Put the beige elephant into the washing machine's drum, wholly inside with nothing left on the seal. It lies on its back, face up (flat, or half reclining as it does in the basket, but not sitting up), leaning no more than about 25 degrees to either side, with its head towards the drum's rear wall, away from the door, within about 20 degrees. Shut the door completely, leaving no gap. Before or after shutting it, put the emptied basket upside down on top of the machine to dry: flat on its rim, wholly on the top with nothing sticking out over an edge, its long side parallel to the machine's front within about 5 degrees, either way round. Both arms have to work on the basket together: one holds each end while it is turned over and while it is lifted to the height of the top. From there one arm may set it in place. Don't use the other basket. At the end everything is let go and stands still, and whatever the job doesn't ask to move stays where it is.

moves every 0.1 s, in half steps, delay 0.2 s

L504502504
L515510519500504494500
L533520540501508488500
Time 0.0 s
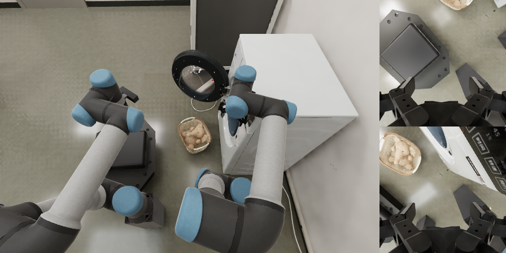C558 R549692375499600496580498440085 L425687369501600501580500440085

L554534568501512480500
L574550593502518472500
L592568618504522464500
L605584639507528458500
L614598654511532453500
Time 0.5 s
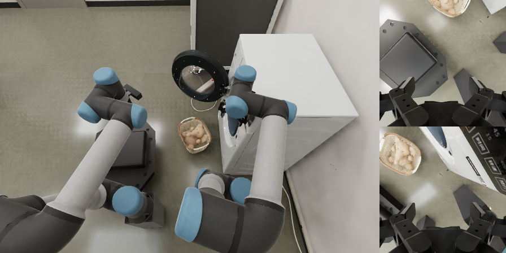C558 R549692375499600496580498440085 L432692378510599502576494436085

L617612662516536447500
L617624664520538443500
L612634660524540441500
L604640651528542442500
L593644637532542442500
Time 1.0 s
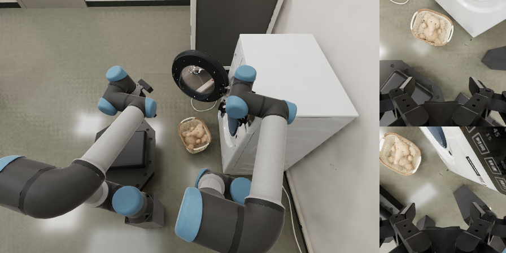C558 R549692375499600496580498440085 L450707403537593505560481422085

L580646618536542442500
L566642597538542444500
L553638576540540447500
L540628555541536451500
L530618536539532455500
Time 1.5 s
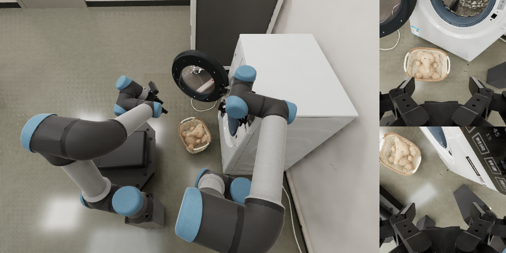C558 R549692375499600496580498440085 L463727423564576510535482408085

L521604519537528460500
L514588505532524466500
L508572497526518474500
L504552494519514481500
L501536492511508487500
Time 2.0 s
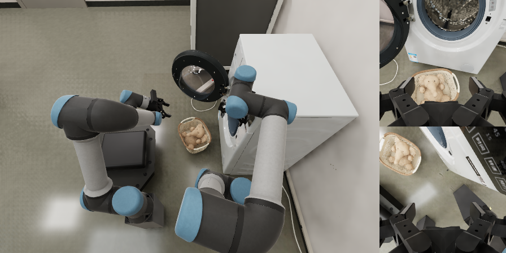C558 R549692375499600496580498440085 L467743428580558512517496402085

L498522494507504492500
L498514494
L498510494
L498508494
L498506496
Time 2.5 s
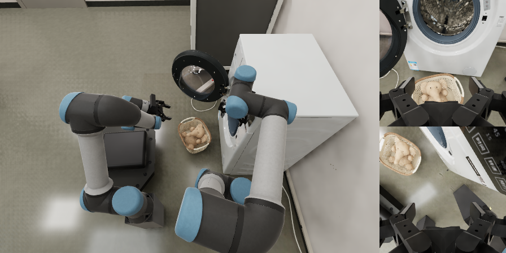C558 R549692375499600496580498440085 L468746427584553512514500401085

L498504496
hold
hold
hold
hold
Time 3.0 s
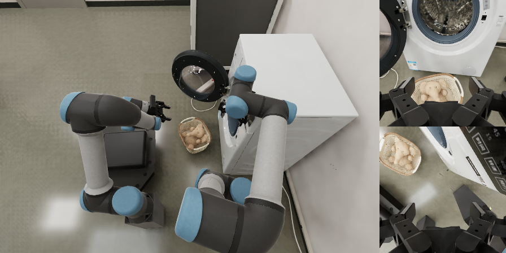C558 R549692375499600496580498440085 L467747426584553512514500401085

hold
L504510506
L511544517498498506500
L522594532495494510500
L535652544495488516500
L547708553495482520500
L555752552495476522500
L544706537495480518500
L544722527497476516500
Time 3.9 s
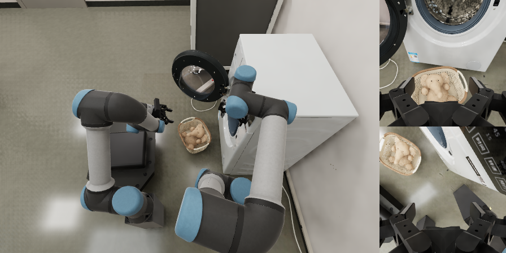C558 R549692375499600496580498440085 L471767432579559515520498402085

L543732513497474516500
L542744501499472514500
L537740488499470514500
L529712480499474510500
L522662477499478508500
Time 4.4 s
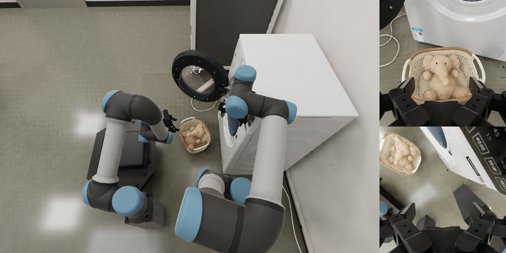C558 R549692375499600496580498440085 L477803435571566524533498406085

L515606483502486504500
L511562489502492502500
L506532494
L506514498
L504506500
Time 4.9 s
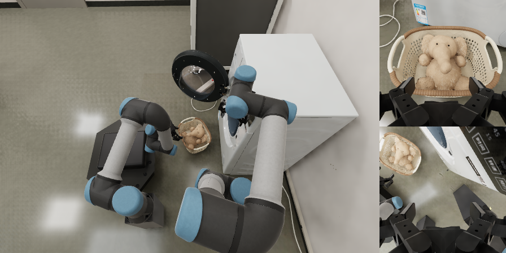C558 R549692375499600496580498440085 L480822432567568530541500409085

L504502500
hold
hold
hold
hold
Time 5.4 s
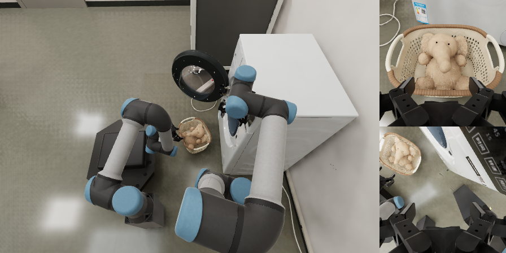C558 R549692375499600496580498440085 L480823432566568531542500409085

hold
L508506505500500500483
L516514507500500500483
L523522510500500500483
L529530512
L531534512
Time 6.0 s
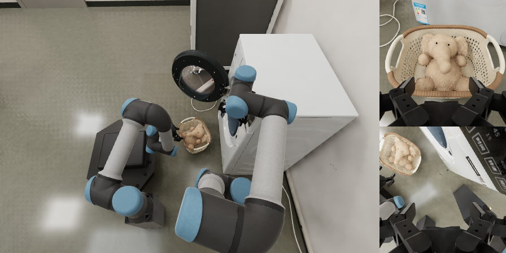C558 R549692375499600496580498440085 L481824433567568531541500409072

L533534512
L527528510
L527528510
L527530510
L529532512
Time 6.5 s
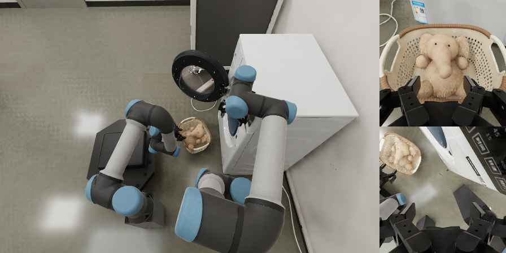C558 R549692375499600496580498440085 L486828435567568531541500409068

L531534512
L531536512
L527532510
L525532510
L523530510
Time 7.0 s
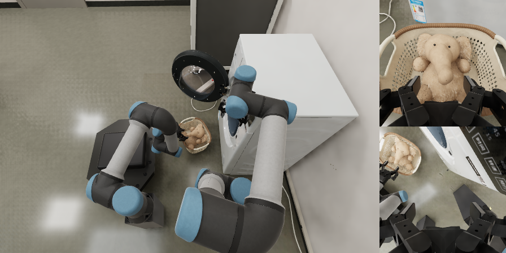C558 R549692375499600496580498440085 L490833437567568531541500409068

L523528510
L522526507
L520526507
L518524507
L518522507
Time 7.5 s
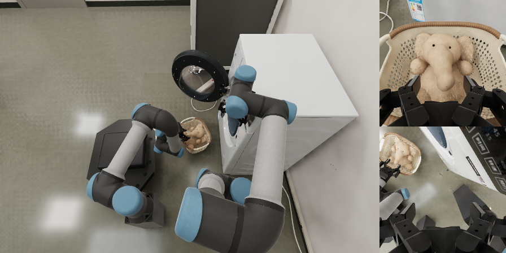C558 R549692375499600496580498440085 L494836438567568531541501409068

L512516505
L512516503
L510514503
L510514503
L510514503
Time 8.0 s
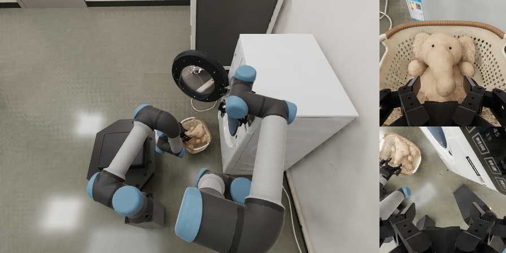C558 R549692375499600496580498440085 L496839439567568531541501409068

L508514503
L508514503
L506512502
L506512502
L506512502
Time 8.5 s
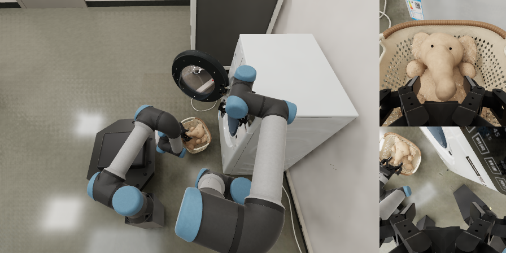C558 R549692375499600496580498440085 L498840440567568531541501409068

L506510502
L506510500
L504510500
L504510500
L504510500
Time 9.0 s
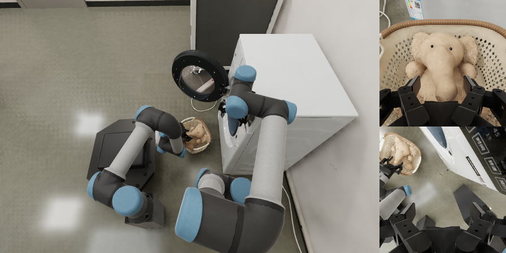C558 R549692375499600496580498440085 L499841440567568531541501409068

L504510500
L504510500
L504510502
L504510502
L504508500
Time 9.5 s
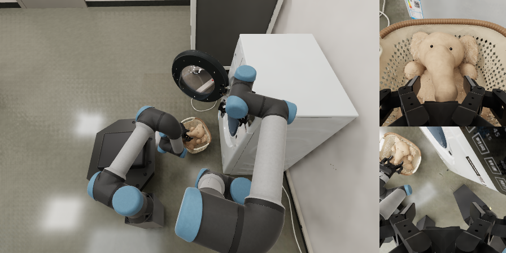C558 R549692375499600496580498440085 L500842441567568531541501409068

L502506500
L502506498
L500504498
L500504498
hold
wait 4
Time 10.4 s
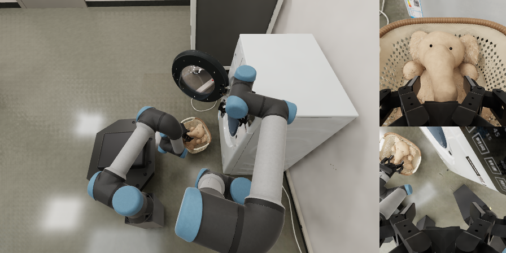C558 R549692375499600496580498440085 L500843441566568530542500409068

hold
L500500502500500500460
L500500502500500500460
L500500502500500500460
hold
L498500500500500500460
L498500500500500500460
